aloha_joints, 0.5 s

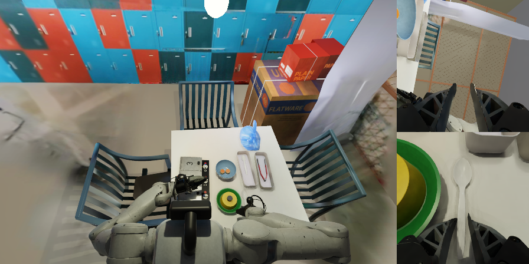R joints -47 0 -12 -127 87 3 -41, 272 -327 15, 50 -7 -86, 1 -100 8, 21. L joints 77 -53 -41 -94 -132 38 -17, 362 -72 202, 25 -96 16, 19 21 96, 24. Camera -123 -10 1219, 62 -2 -78, -1 -100 2
[1.340, -0.920, -0.707, -1.642, -2.300, 0.662, -0.302, 0.29, -0.826, -0.003, -0.210, -2.209, 1.518, 0.048, -0.716, 0.26]

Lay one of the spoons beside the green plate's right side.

[1.340, -0.920, -0.707, -1.642, -2.300, 0.662, -0.302, 0.30, -0.759, 0.265, -0.129, -2.400, 1.568, 0.142, -0.600, 0.65]
